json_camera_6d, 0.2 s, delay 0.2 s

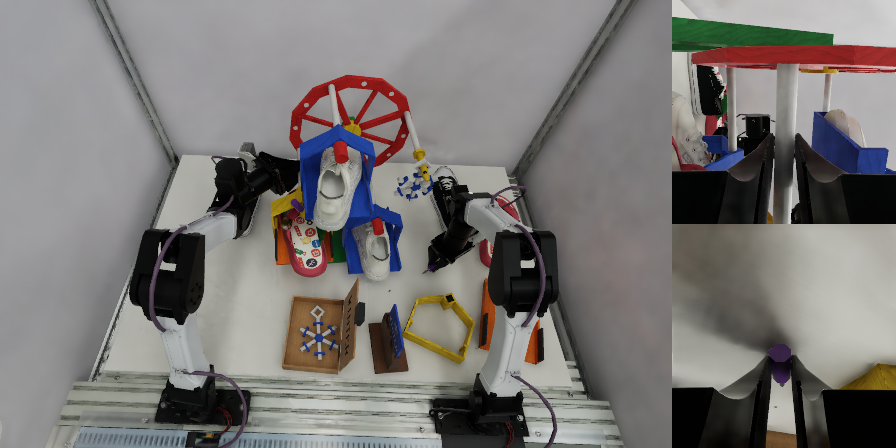R 276 114 1037, -2 58 81, 54 69 -48, 14. L -81 -142 922, 73 -56 39, -2 -60 -80, 14. Camera 931, 3 -57 -82
{"right": {"position": [0.276, 0.114, 1.037], "rotation": [0.840, -0.430, 0.330, 0.542, 0.693, -0.476], "gripper": 0.014}, "left": {"position": [-0.081, -0.142, 0.922], "rotation": [-0.682, -0.577, 0.450, -0.023, -0.597, -0.802], "gripper": 0.014}}

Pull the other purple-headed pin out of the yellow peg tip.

{"right": {"position": [0.276, 0.117, 1.042], "rotation": [0.839, -0.430, 0.334, 0.544, 0.689, -0.479], "gripper": 0.000}, "left": {"position": [-0.079, -0.143, 0.922], "rotation": [-0.681, -0.586, 0.438, -0.017, -0.585, -0.811], "gripper": 0.000}}
